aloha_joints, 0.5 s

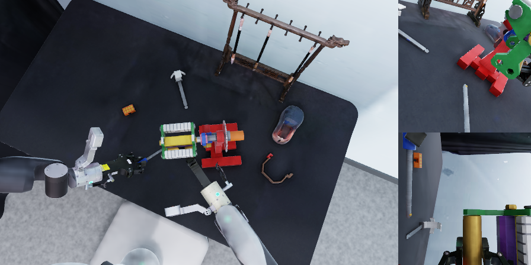R joints 58 44 -104 -88 -34 -2 -37, 441 26 151, 45 89 2, -6 1 100, 24. L joints -46 72 99 -119 -88 -13 11, 350 136 73, 64 -56 -53, -35 -82 45, 15. Camera 321 -96 1029, 21 11 -97, 48 -88 0
[-0.795, 1.253, 1.727, -2.077, -1.533, -0.222, 0.196, 0.21, 1.005, 0.773, -1.808, -1.542, -0.588, -0.027, -0.651, 0.35]

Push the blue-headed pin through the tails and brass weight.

[-0.897, 1.403, 1.674, -1.869, -1.604, 0.010, -0.476, 0.00, 1.005, 0.773, -1.808, -1.542, -0.588, -0.027, -0.651, 0.00]
